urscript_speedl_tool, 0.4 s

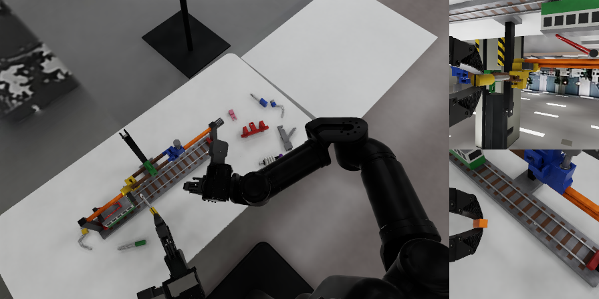R -111 929 246, -42 88 20, 89 44 -9, 11. L -210 884 139, -44 -6 90, 5 -100 -5, 15. Camera 1053, 0 92 39, 100 0 0

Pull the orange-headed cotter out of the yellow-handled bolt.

speedl(in_tool([0.000, 0.000, 0.000, 0.00, 0.00, 0.00]), a=5) # right
rq_move(255) # right
speedl(in_tool([-0.001, 0.001, 0.001, 0.00, 0.00, 0.00]), a=5) # left
rq_move(255) # left
